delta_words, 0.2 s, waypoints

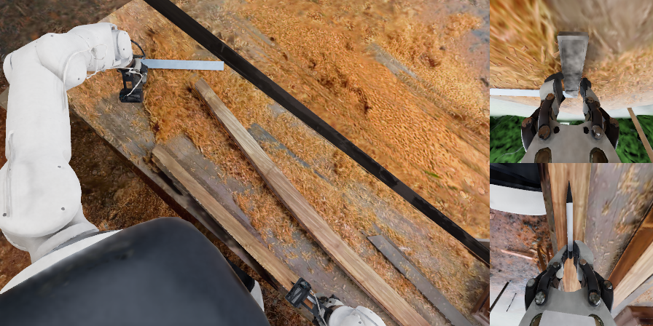R 205 1030 -138, -17 98 13, 65 2 76, 9. L -368 1056 592, 1 99 16, -100 1 1, 30. Camera 1071, 0 97 26, 100 0 0

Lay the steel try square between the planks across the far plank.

R down 1 near 1 tipaway 0 open 11 L up 20 tipaway 0 close 30
